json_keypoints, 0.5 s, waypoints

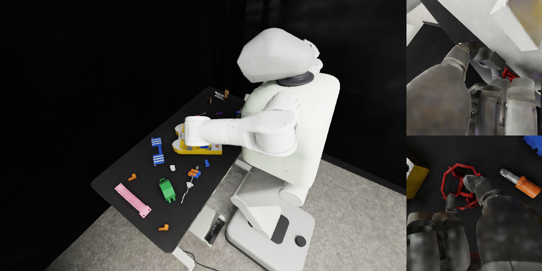R 288 -278 69, 80 14 -58, 29 -94 17, 24, tips -44 -80 196, -43 -112 197, -24 -79 96, -4 -83 91, 16 -88 80. L 293 -97 45, -43 -25 -87, 50 -87 0, 32, tips -45 74 198, -44 114 197, -25 76 100, -5 79 94, 14 83 85. Camera -22 656 935, 36 -57 -74, -84 -54 0
{"right": {"points": [191.9, -295.0, 139.3, 281.4, -257.6, 65.3, 294.2, -298.7, 72.9], "thumb": [-44.4, -79.6, 196.2], "index": [-43.1, -111.9, 197.0], "middle": [-23.9, -78.6, 96.1], "ring": [-4.3, -82.6, 90.6], "little": [16.4, -88.2, 79.6]}, "left": {"points": [345.0, -67.1, 149.3, 306.1, -119.9, 45.5, 280.1, -74.6, 45.4], "thumb": [-45.5, 73.5, 197.6], "index": [-44.2, 113.8, 197.1], "middle": [-24.9, 76.5, 99.5], "ring": [-4.8, 78.7, 94.1], "little": [14.1, 82.5, 84.6]}}

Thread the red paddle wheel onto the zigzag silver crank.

{"right": {"points": [154.5, -288.1, 122.9, 234.3, -252.1, 38.2, 242.3, -293.9, 38.6], "thumb": [-44.5, -79.5, 196.3], "index": [-43.2, -112.2, 197.1], "ring": [-4.3, -82.5, 90.7]}, "left": {"points": [345.2, -67.0, 149.3, 306.9, -121.0, 45.5, 279.5, -73.4, 45.4], "thumb": [-45.2, 74.3, 197.3], "index": [-43.9, 113.0, 196.8]}}
